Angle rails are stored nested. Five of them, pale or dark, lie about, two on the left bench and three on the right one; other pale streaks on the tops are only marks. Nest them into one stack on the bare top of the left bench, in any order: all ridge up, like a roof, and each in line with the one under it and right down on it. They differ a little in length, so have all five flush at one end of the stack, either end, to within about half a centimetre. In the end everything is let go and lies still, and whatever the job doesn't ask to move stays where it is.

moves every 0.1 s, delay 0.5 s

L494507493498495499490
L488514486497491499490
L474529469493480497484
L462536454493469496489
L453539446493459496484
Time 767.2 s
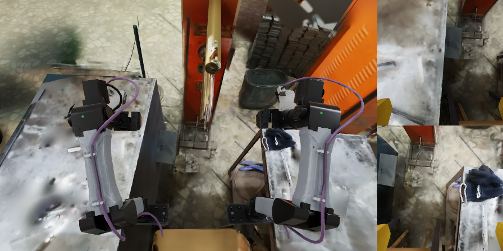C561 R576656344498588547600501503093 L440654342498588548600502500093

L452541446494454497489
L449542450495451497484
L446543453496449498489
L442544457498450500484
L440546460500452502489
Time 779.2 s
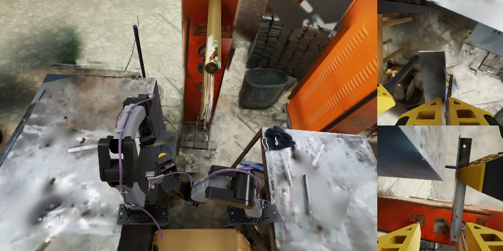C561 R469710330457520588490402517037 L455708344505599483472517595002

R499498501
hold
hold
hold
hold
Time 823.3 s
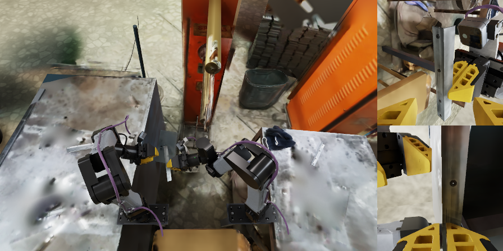C561 R475710318403520484520598503001 L463704327583556506555417510046

R501502500
R501502500
R501502500
R501502500
R501502500
R501502500
R501502500
R501502500 L508510515504494501500
R501502500 L516519531508488501500
R501502500 L527521524508489500500
R501502500 L531518515507492498500
R501502500 L525511508505495497500
R501502500 L518506506503497496500
L508501510503497497500
L503498510503497497500
L501496509504498498500
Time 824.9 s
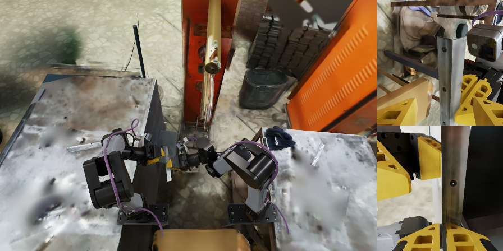C561 R475710318403520484520598503001 L472711327580558511557419511046

L501496508503498498500
L501497507503499498500
L501497506503499497500
L501498505502500498500
L501498503
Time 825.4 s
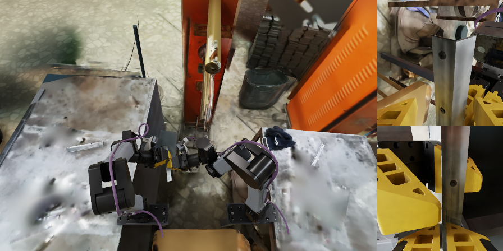C561 R475711318403520483520598502001 L476713327581558512557418512046

L500500502
hold
hold
hold
L500501501500500500460
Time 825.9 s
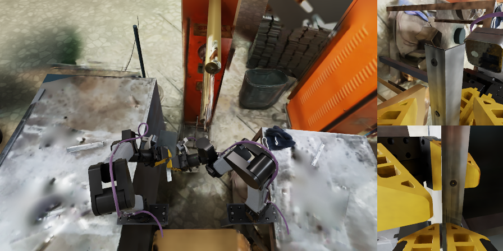C561 R475711318403520484520598502001 L476712329581556514555417510046

L500501501500500500460
L500500501500500500475
L500499501500500499475
L500499501500500499475
R501500500500500500535
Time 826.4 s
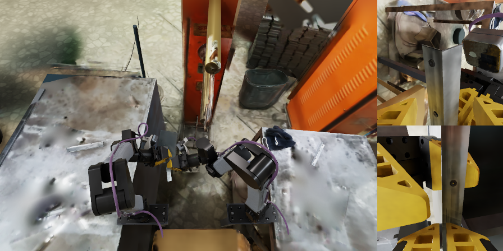C561 R475711318403520484520598502001 L476713329581556515556417510026

R501499500501500500535
R512497502501499500522 L492494500
R522495503 L485489498
R548490505503504498500 L460485501494491505490
R567481504507508498500 L438484501486482508490
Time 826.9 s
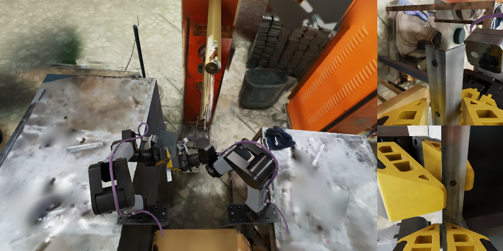C561 R475711318404521484521598502013 L476713329582556514555417511026

R581483500509515493500 L421492500474472514490
R584494496508520487500 L416502496463468516490
R582510487502523481500 L416510492455464517490
R580523482497526476500 L413513491452461517490
R580525482495530472500 L411513490451458518490
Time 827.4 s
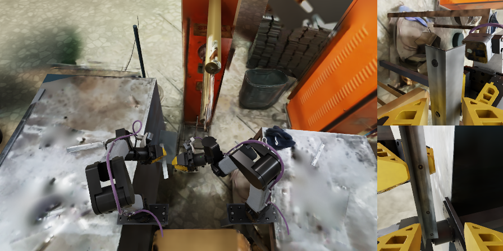C561 R488711321403524492525597498035 L465708333579557524555418516026

R583524483495532470500 L410511490452456518490
R587513491497535470500 L411509490456456518490
R589504497499536470500 L412507491460457518490
R589491502498533470500 L412505492464458519490
R590484505497530469500 L411504494467458521490
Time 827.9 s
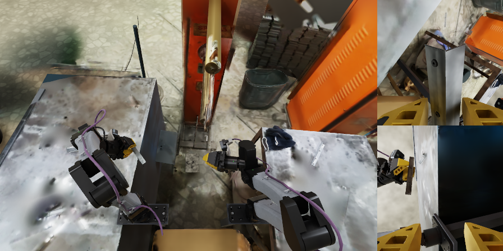C561 R522707324414539533540591496035 L430707339552580529548444567026

R589485503491524471500 L409507502475462522490
R588488501486520473500 L407511509482467522490
R586491498481514476500 L425524501485475516490
R584490497479509478500 L444536491486481510490
R582488496477503481500 L469534480486487505490
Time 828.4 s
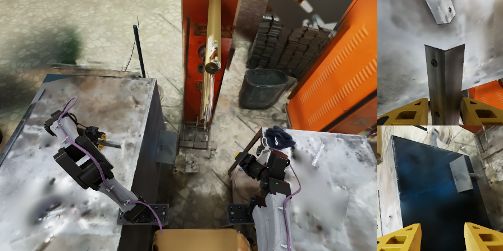C561 R559705328462560570560574469035 L394709347522596516512481597026

R581487495476499483500 L480525481489492505490
R578486493474494486500 L484510485492495506490
R575487491472491489500 L486504487493496507490
R574487491471488493500 L488503487493497506490
R572486490471486496500 L488503486493497506490
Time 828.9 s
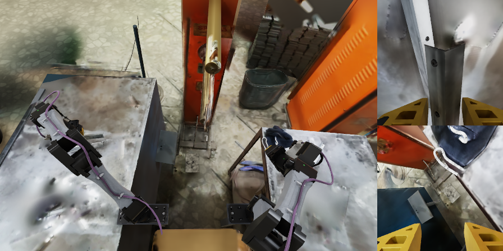C561 R595704331496582557563546437035 L370719352507600507486494599026

R580486500477487494500 L489503487493497505490
R586487509482488491500 L489504487493497505490
R569504509486490494500 L490503488494497505490
R549520505488492498500 L492503490495498504490
R516526494490495503500 L495503493496499502490
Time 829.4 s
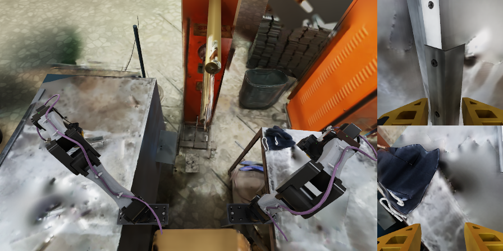C561 R631699334506595530571517431035 L369720352506600506485495599026

R499520490492496504500 L498503496
R494506490495497503500 L500503498
R494501491496498502500 L501502499
R496499493497498501500
R496499493497498501500
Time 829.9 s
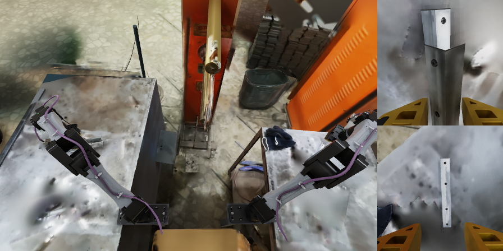C561 R660704341512598517577501436035 L366720349501600501482499598026

R495499493497498502500
R495499493497498502500
R495499494498499502500
R497498495
R498498497 L501499500
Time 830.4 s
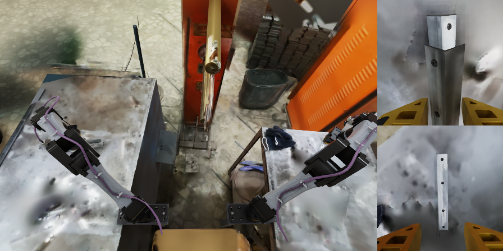C561 R659705341511598515578501437035 L366721348501600500482500598026

R499498498 L501498500
R500497500 L501498500
R500497501
R501497501
R501497501
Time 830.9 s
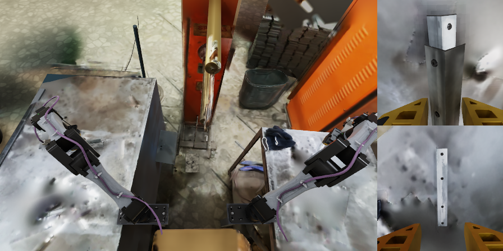C561 R658706339509599513578501438035 L366721348501600500482500598026

R501497501
R501497501
R501497501
R501497501
R501498501
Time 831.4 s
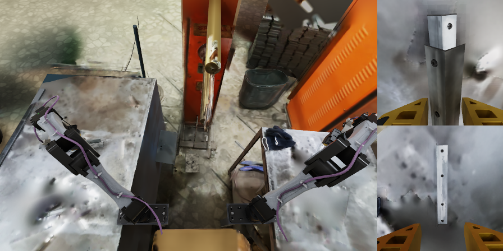C561 R658706339509599512579501438035 L366721348501600500482501598026

R501498501
R501498501
R501498501
R501498501
R501498501
R501498501
R500514501498500501493 L496505501501500501490
R498531501496501502493 L491511502502500502490
R493548498493501506500 L489516501
R489562495491501510500 L489521501501500501490
R490562497491501510500 L491521501
R490560497491501510500 L494520501
R491548498493501508500 L495514503
R492538499494501506500 L496510502
R492530500495501505500 L498510502
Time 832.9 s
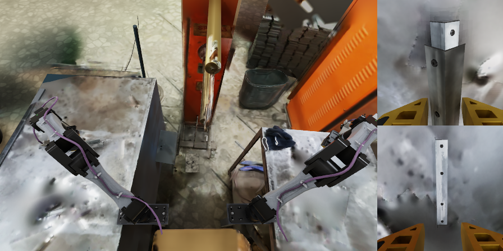C561 R657712337506599509578501438029 L364723347501600500480500598026

R492526500496501504500 L499510501
R492525500496501504500 L499510501
R492524499496501504500 L500510500
R492523499496501504500 L500508500
R492523499496501505500 L499505501
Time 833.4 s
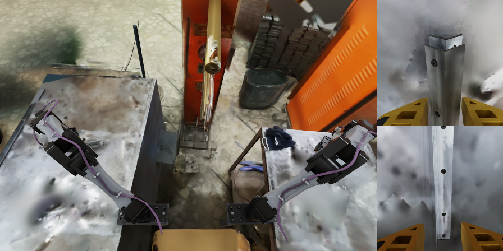C561 R656722336500600504578502438029 L363726347501600500480500598026

R492520499496501504500 L498502501
R495513499498501503500 L499500501
R498504500
hold
hold
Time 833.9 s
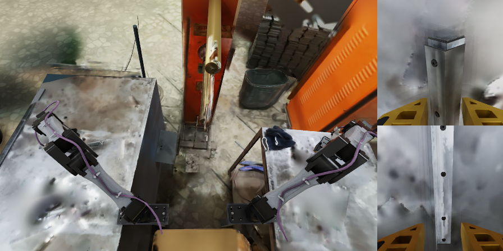C561 R655725336499600502578502438029 L363728347501600500482500598026

hold
hold
hold
hold
hold
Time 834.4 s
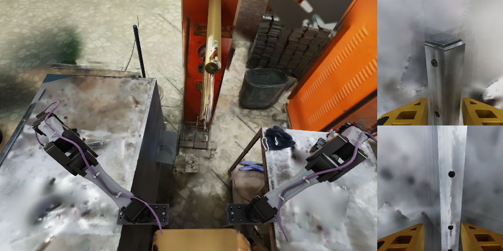C561 R654729336496600500577503437029 L362729347500600500482500598026

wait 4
R501499500500500500472 L501500500499499499522
R501500500500500500472 L501500500499499499522
R500500499500500500490 L500499500500499499519
L500499500
hold
hold
R499493499 L500492499
R499485499 L500485499
R497470499 L500472499
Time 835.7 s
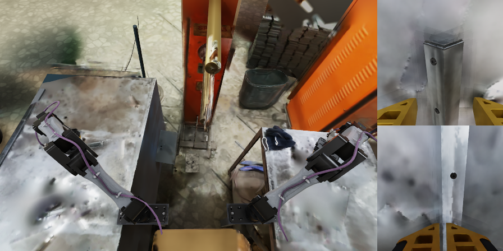C561 R654728336497600500577503437002 L362729347501600500482500598046

R495457498 L501461498
R489452496 L503459496
R482450494 L506461494498500498500
R478455494 L507471493497500498500
R479459496 L506479494
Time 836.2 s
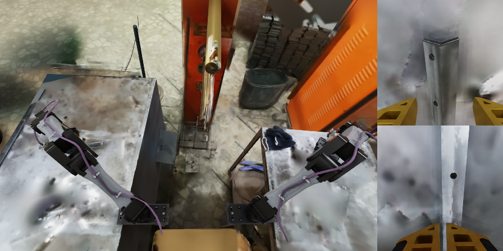C561 R655727337497600501577503437002 L362725348501600501482499598046

R484467499 L506493494497500498500
R488476499 L505500494497500498500
R490482498 L503502496
R492483497 L502502497
R492483498 L501502498
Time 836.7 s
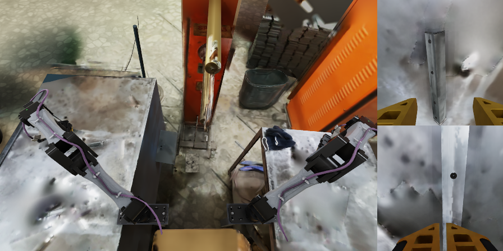C561 R652716336496600500577503437002 L361710349499600502482498598046

R492483498 L500502498
R493485499
R495490499
R497498499
R498503498
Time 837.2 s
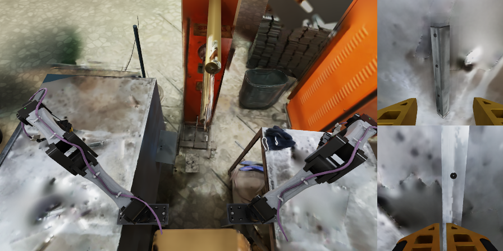C561 R651714336496600500577503437002 L362710348501600501482500598046

R499505499
R499504499
R500503500
R501502500
R501502500
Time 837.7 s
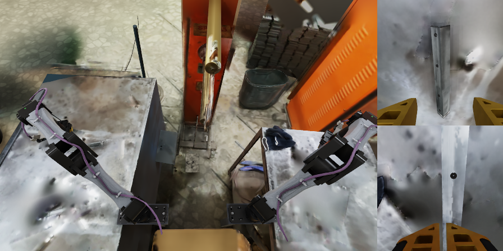C561 R649709336497600501577503437002 L362710348501600501482500598046

R501502500
R501502500
R501502500
R501502500
R501502500
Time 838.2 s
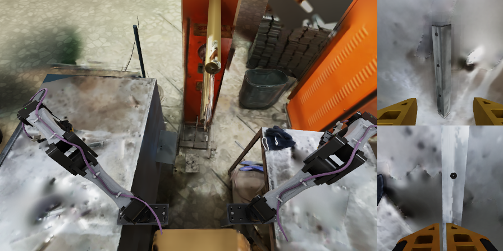C561 R649710335497600500577503437002 L362710348502600500482500598046

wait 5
R494501500502501499500 L510498498501505497500
R487501500503502499500 L521496495502511494500
R466498499509506497500 L547491489506525487500
R452488503516509493500 L566476488513536483500
R438481510526512491500 L582462490523546479500
R436479520533514490500 L587458495531551477500
R434483523536515494500 L594462496536554475500
R431485524537514499500 L600467496539555473500
R427486522536510505500 L603467494543553473500
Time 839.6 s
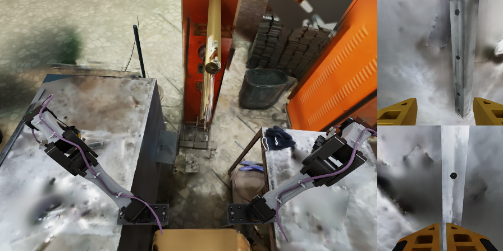C561 R637715329492600499575505434002 L375716340518598493497507600046

R423484520535507509500 L603464492546550473500
R421484518533500512500 L599463491546543474500
R419483515531495514500 L596464492545538476500
R419481516531488516500 L592473494539530479500
R418477516531483518500 L588480496534524481500
